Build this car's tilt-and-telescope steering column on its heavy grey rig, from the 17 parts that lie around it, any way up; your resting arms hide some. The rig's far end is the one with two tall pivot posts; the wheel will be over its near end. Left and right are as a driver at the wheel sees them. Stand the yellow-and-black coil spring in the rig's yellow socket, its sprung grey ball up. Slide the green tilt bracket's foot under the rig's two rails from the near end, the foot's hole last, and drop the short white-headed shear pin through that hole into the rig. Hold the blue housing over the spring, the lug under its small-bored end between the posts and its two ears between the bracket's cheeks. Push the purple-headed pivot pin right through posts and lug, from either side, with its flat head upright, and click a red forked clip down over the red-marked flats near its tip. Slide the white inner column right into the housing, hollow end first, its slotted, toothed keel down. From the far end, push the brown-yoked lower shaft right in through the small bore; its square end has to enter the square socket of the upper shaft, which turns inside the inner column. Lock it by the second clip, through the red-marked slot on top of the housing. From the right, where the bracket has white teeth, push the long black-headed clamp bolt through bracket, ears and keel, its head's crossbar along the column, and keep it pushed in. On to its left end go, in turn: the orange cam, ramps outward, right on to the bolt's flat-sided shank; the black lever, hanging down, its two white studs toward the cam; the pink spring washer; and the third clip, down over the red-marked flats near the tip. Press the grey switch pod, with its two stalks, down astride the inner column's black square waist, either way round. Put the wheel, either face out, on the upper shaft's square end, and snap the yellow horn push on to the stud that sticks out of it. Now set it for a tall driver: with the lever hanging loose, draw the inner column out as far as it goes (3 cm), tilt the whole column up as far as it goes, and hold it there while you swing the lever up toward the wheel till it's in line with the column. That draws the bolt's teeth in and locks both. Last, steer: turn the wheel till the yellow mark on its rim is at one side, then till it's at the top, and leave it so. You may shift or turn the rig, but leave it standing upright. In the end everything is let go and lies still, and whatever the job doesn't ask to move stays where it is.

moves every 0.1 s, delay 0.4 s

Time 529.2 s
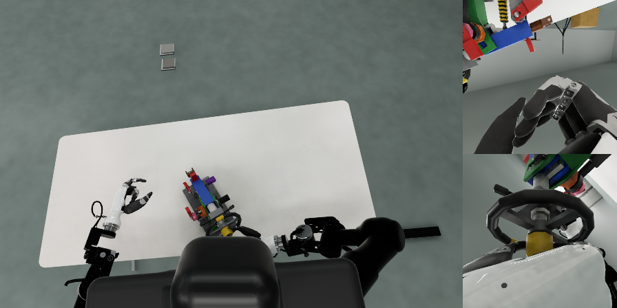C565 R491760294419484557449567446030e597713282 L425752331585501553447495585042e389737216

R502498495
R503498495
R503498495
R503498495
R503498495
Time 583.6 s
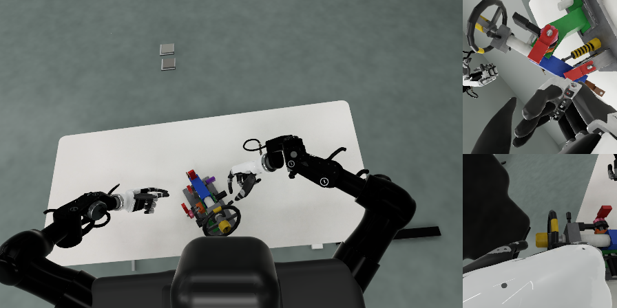C565 R497724314444550434456550574030e585672293 L439757326595514528475587543071e380676264

L495499499
L495499499
L495498500
L495498500
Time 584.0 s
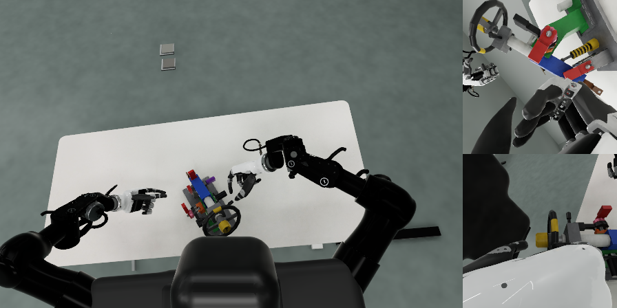C565 R497724314444550434456550574030e585672293 L438757326595514528475587543071e379676263

L495499499
L496499499
L496499499
L495499499
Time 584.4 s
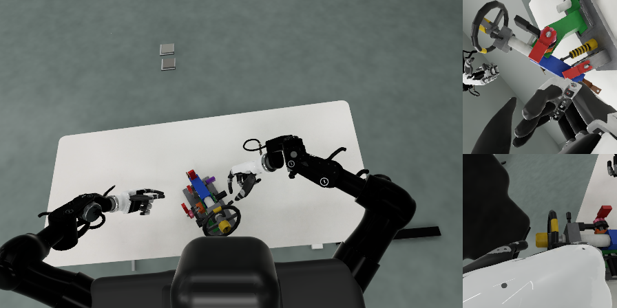C565 R497724314444550434456550574030e585672293 L436757325595514528475587543071e379676262

L495499499
L497499500
hold
hold
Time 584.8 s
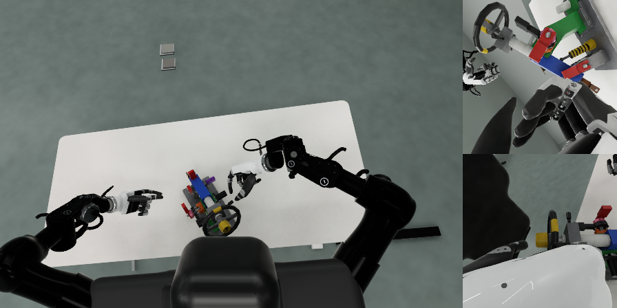C565 R497724314444550434456550574030e585672293 L434757324595514528475587543071e378676261

hold
hold
hold
hold
